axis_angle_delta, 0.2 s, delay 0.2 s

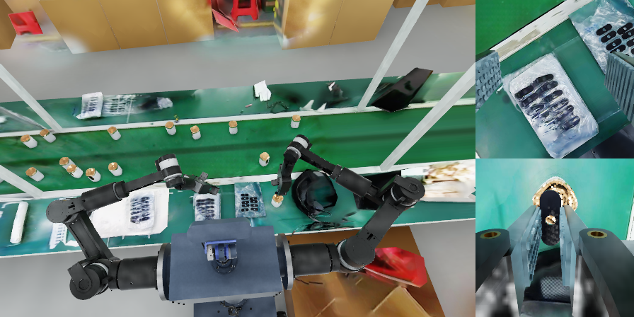R 373 -270 162, 1 0 -100, 100 -2 1, 13. L 384 67 277, 37 -24 -90, -56 -83 -1, 71. Camera -137 -40 1398, 50 -3 -87, -8 -100 -1

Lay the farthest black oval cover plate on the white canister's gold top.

right position: 0.1 0.0 -7.0; rotation: -0.32 0.94 -0.13 0.3; gripper: 1.1
left position: 0.0 -0.5 0.0; rotation: -0.86 -0.04 -0.51 0.4; gripper: 7.2
